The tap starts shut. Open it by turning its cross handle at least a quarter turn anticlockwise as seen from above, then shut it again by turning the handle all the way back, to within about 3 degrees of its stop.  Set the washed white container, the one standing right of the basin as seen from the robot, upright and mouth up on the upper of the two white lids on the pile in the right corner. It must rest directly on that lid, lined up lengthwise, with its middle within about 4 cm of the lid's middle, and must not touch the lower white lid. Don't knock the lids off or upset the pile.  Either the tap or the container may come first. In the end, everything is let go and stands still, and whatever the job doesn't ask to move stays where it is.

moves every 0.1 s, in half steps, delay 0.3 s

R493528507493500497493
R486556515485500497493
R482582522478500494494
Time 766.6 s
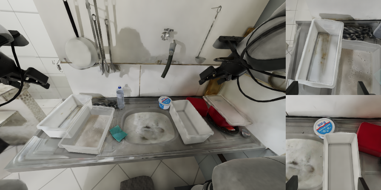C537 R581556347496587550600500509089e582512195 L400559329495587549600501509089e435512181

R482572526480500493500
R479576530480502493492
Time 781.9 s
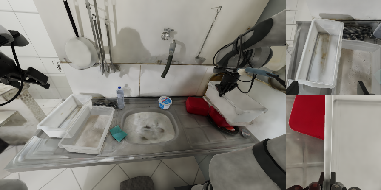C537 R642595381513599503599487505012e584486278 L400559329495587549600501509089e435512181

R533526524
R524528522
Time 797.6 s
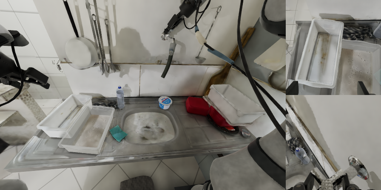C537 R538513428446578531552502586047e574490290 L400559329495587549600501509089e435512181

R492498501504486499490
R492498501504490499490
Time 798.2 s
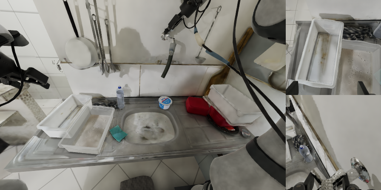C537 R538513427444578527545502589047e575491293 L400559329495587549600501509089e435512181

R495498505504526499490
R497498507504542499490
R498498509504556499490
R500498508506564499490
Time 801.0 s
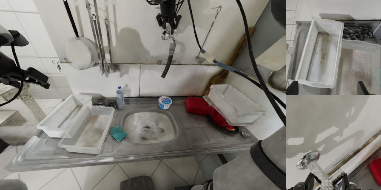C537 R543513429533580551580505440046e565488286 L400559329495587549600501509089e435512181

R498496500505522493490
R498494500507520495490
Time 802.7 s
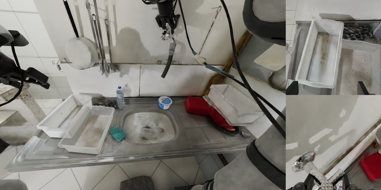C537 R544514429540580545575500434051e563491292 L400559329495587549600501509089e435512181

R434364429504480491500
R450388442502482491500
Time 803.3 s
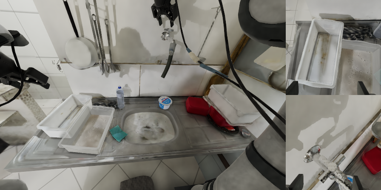C537 R537504422540580545571504430076e560492292 L400559329495587549600501509089e435512181

R497466486500486488500
R495468485500488490500
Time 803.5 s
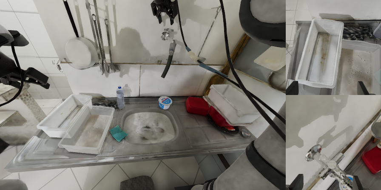C537 R536502422540580546571504430076e559492292 L400559329495587549600501509089e435512181

R495474485499490492500
R495484487499494494500
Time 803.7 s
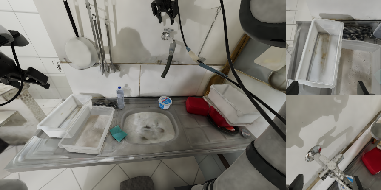C537 R536501422540579546572503431076e559492292 L400559329495587549600501509089e435512181

R499494492
hold
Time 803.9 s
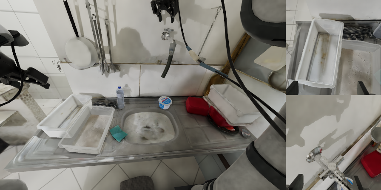C537 R536499421541578547574502433076e559491291 L400559329495587549600501509089e435512181

R502506502
R503506504
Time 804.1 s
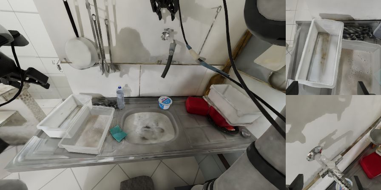C537 R536497420541578548576501434076e559491290 L400559329495587549600501509089e435512181

R503506504
R503506504
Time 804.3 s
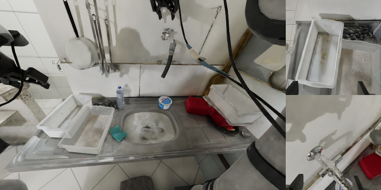C537 R535497420541577548576500435076e559491290 L400559329495587549600501509089e435512181

R503506504
R501504504
R501502504
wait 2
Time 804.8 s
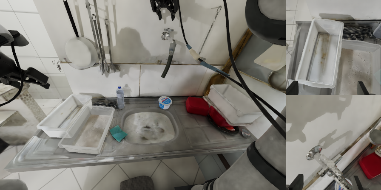C537 R536498420542577548576500435076e559491290 L400559329495587549600501509089e435512181

hold
hold
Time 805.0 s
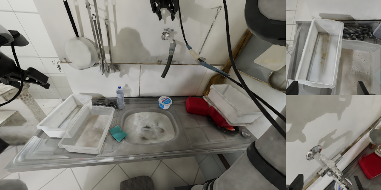C537 R536498420542577548576499435076e559491290 L400559329495587549600501509089e435512181

hold
hold
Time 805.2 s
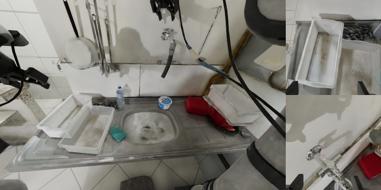C537 R536498420542577548576499435076e559491290 L400559329495587549600501509089e435512181

hold
hold
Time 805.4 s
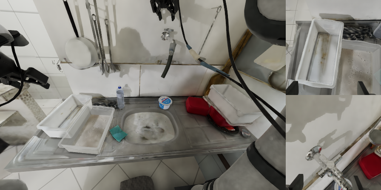C537 R536498420542577548576499435076e559491290 L400559329495587549600501509089e435512181

hold
hold
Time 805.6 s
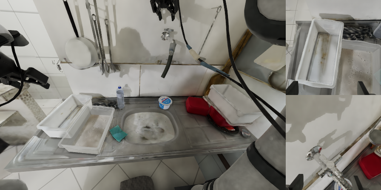C537 R536498420542577548576499435076e559491290 L400559329495587549600501509089e435512181

hold
hold
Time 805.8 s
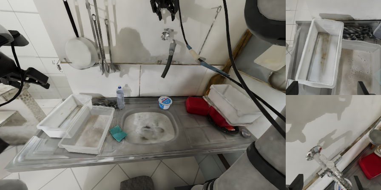C537 R536498420542577548576499435076e559491290 L400559329495587549600501509089e435512181

hold
hold
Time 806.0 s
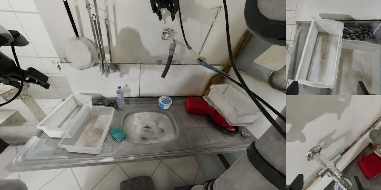C537 R536498420542577548576499435076e559491290 L400559329495587549600501509089e435512181

done
